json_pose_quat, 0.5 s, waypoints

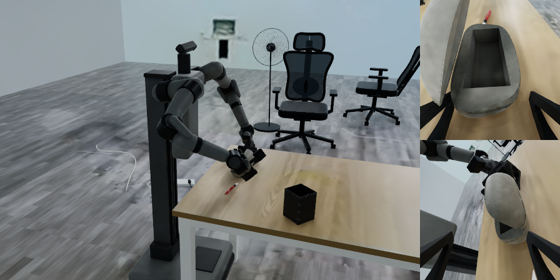R 348 -120 107, -25 95 -19, 63 1 -78, 88. L 314 71 20, -5 -92 -39, -100 5 1, 88. Base. Camera 701 -1772 830, -28 90 -34, 96 29 0
{"right": {"position": [0.348, -0.120, 0.107], "rotation": [0.623, -0.693, -0.338, -0.126], "gripper": 0.088}, "left": {"position": [0.314, 0.071, 0.020], "rotation": [0.402, 0.576, -0.602, 0.380], "gripper": 0.088}, "base": [0.000, 0.000, 0.000]}

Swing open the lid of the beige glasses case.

{"right": {"position": [0.337, -0.152, 0.150], "rotation": [0.561, -0.670, -0.431, -0.226], "gripper": 0.090}, "left": {"position": [0.324, 0.136, 0.076], "rotation": [0.392, 0.581, -0.604, 0.379], "gripper": 0.090}}
